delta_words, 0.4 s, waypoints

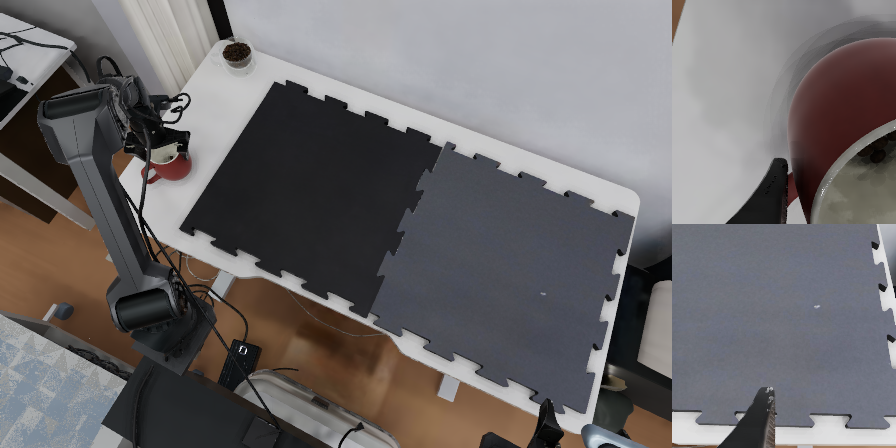R 319 607 -41, 30 65 69, 93 -2 -38, 88. L -405 892 524, 0 100 -3, 100 0 5, 88. Camera 964, 0 93 36, 100 0 0

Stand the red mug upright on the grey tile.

R right 0 tipaway 0 close 1 L right 2 up 35 near 1 tipaway 0 close 40
